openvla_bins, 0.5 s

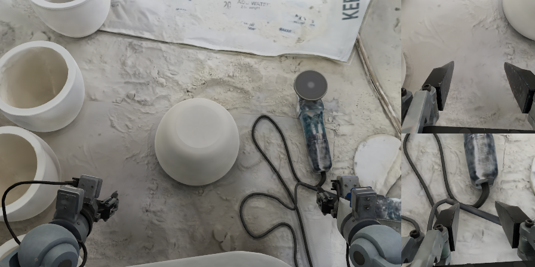R 314 135 1109, -5 -28 96, 100 -5 3, 41. L -224 134 1035, 10 -23 97, 98 18 -6, 55. Camera 1201, 0 -33 -94

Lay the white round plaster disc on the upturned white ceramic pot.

185 131 123 109 139 152 150 93 122 98 105 125 132 151
